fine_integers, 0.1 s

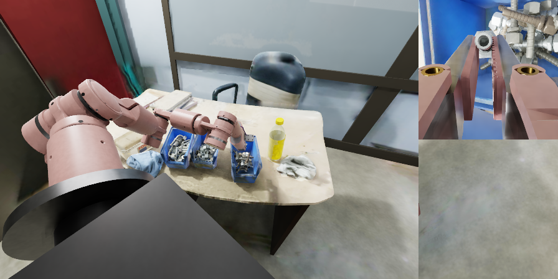R 583 -455 9, 75 0 -67, 2 -100 2, 81. L 569 349 158, 58 13 -81, -64 -55 -54, 8. Base. Head 44 42. Camera 41 39 724, 53 53 -67, 70 -71 -1
58333,-45483,949,28593,397,12823,8103,56945,34946,15759,-23658,12114,-6664,824,0,0,0,7744,7313

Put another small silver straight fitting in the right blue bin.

58360,-45466,977,28592,399,12831,8104,58856,35262,12740,-23738,12094,-6664,0,-1,0,-1,7720,7315
